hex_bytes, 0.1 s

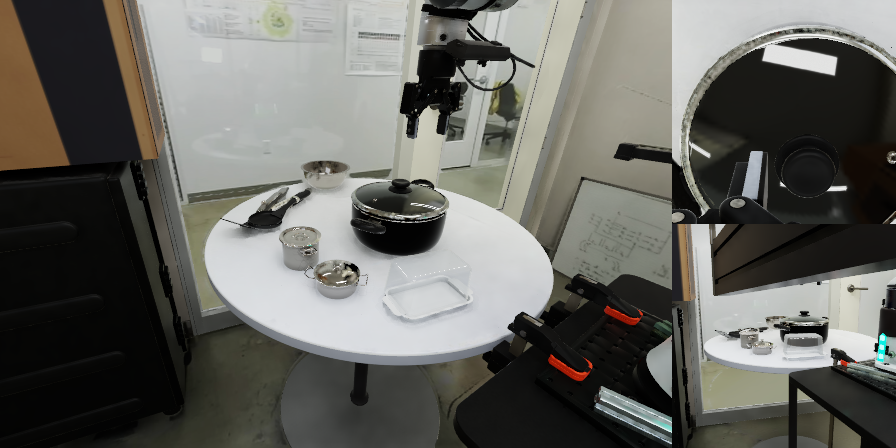R 199 136 715, 0 100 0, -84 0 -55, 87. Camera 423, 1 44 90, 100 -2 0

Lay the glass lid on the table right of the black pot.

7527E68BB800800800272
